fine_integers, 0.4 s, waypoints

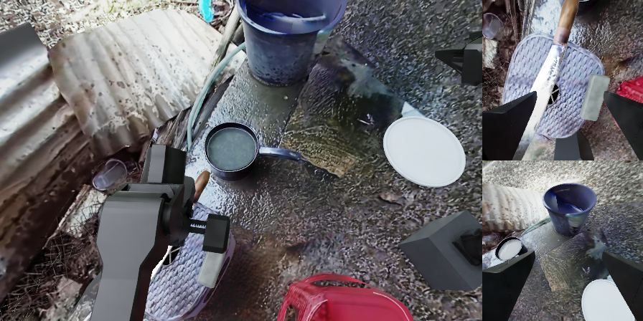R 351 -400 294, 79 2 -62, 1 -100 -2, 86. L 354 178 105, 11 -5 -99, -62 -79 -3, 86. Camera 214 128 646, 36 -21 -91, -50 -86 0
35144,-39955,29410,-28096,29,-13632,8597,35394,17812,10478,29521,-10196,1885,8600

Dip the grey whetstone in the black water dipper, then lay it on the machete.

35144,-39955,29411,-28095,29,-13632,8597,31334,12509,5290,28967,-13114,-1242,8600
